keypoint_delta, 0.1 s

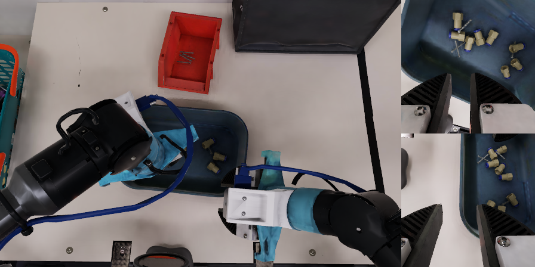R 47 587 52, -59 79 16, 8 -15 99, 37. L -75 584 111, 9 99 8, 90 -11 42, 20. Camera 691, 0 96 28, 100 0 0

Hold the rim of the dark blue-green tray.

R487513503501500507501501496 L506523508487504490495500494
